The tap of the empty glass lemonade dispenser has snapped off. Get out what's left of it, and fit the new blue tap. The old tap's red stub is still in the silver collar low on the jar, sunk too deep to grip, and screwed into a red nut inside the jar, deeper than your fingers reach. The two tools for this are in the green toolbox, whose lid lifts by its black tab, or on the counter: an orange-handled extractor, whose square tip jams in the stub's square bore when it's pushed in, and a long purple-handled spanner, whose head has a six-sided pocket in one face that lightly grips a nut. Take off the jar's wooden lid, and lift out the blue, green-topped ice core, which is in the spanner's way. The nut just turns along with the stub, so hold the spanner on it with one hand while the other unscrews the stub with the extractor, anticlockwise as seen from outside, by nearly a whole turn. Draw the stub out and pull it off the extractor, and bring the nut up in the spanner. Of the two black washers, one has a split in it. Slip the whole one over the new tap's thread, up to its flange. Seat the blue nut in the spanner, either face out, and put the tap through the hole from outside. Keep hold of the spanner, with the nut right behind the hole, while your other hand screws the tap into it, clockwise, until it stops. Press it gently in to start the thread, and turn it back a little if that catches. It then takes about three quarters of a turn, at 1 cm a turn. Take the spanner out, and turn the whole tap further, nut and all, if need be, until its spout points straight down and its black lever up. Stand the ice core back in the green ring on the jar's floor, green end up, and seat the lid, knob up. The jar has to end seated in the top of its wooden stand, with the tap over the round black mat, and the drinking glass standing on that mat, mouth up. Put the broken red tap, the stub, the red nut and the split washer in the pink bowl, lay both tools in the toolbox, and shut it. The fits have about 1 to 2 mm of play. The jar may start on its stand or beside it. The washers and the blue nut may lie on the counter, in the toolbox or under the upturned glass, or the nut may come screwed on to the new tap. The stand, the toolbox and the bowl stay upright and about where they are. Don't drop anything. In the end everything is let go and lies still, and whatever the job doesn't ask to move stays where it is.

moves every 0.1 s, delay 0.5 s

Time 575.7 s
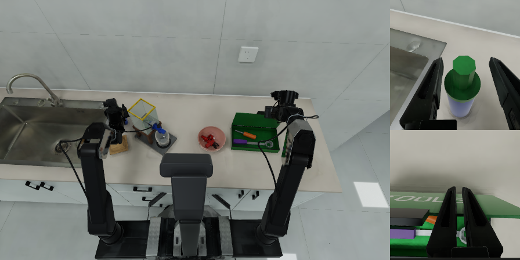C559 R596706401503580561600500495003 L399709416472529591596500529049

R499519472495500500500
R499518475495500500500
R499522478494500500500
R499523481495499500500
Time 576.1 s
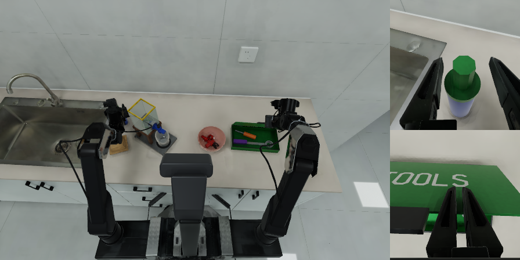C559 R595710389503584555600500495003 L399709416472529591596500529049

R499524482494499500500
R500516488496500500500
R500513493497500500500
R500514495
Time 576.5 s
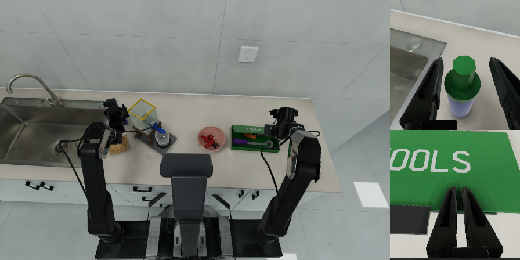C559 R595717379502587549600500495003 L399709416472529591596500529049

R499515494497500500500
R499513494
R499510496
R499509497498500500500
